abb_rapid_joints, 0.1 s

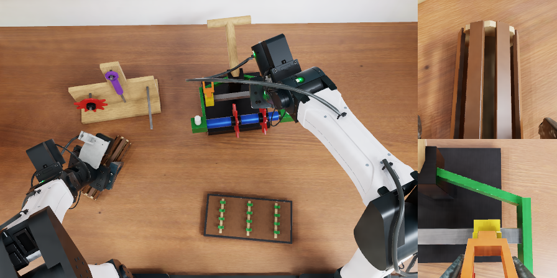R joints 24 106 91 -46 10 16, 431 -82 171, 51 3 -86, 10 -99 2, 25. L joints 30 90 35 -8 33 48, 311 316 36, 60 -29 -75, -45 -89 -1, 72. Camera 25 41 881, 37 2 -93, 0 -100 -2
T_ROB_R: MoveAbsJ [24.2,105.7,90.8,-46.0,10.3,16.1], vmax, fine, tool0;
T_ROB_R: g_MoveTo 25.3;
T_ROB_L: MoveAbsJ [29.7,89.6,34.5,-8.4,32.6,48.4], vmax, fine, tool0;
T_ROB_L: g_MoveTo 71.9;

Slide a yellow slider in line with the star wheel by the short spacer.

T_ROB_R: MoveAbsJ [25.8,104.0,86.9,-44.4,9.4,17.3], vmax, fine, tool0;
T_ROB_R: g_MoveTo 23.3;
T_ROB_L: MoveAbsJ [28.9,91.4,34.5,-7.5,31.5,47.9], vmax, fine, tool0;
T_ROB_L: g_MoveTo 72.5;
